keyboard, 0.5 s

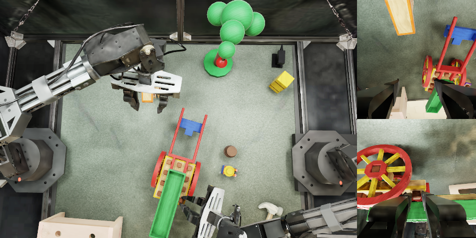R 12 760 -132, -62 75 22, -32 1 -95, 13. L -80 621 119, -5 94 -33, 99 0 -14, 44. Camera 861, 0 99 15, 100 0 0

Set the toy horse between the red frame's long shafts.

R> x13 L> a10 f40 w99 q6 l1
